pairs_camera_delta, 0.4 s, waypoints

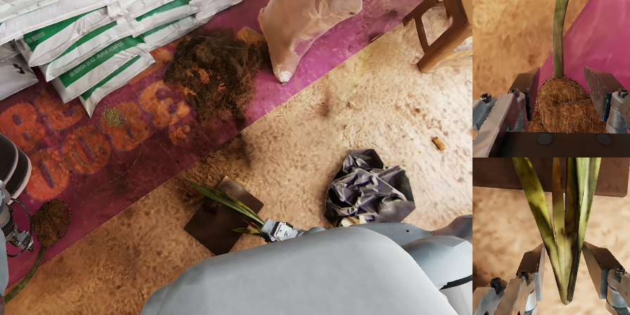R 105 246 1113, -30 8 95, 49 -84 23, 36. L -626 267 1022, -11 58 80, -95 -30 9, 42. Camera 1199, 0 -26 -97

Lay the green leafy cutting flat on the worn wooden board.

R: position x=-18 y=+17 z=+13 rotation rx=-0.2 ry=-0.3 rz=-1.4 grip=-36 | L: position x=+0 y=+0 z=+0 rotation rx=+0.1 ry=+0.0 rz=+0.0 grip=+1
